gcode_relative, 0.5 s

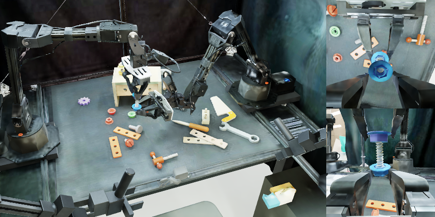R -87 85 151, -14 97 20, 99 15 -1, 24. L -89 87 219, -1 0 -100, -99 -16 1, 33. Camera -948 278 831, 75 -26 -61, -32 -95 0

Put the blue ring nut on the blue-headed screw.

T1 G91 G1 X1.3 Y0.4 Z-1.8 A-0.2 B0.1 C-0.2 S14.3
T2 G91 G1 X8.4 Y-2.3 Z2.4 A-0.5 B-0.4 C-62.5 S22.4
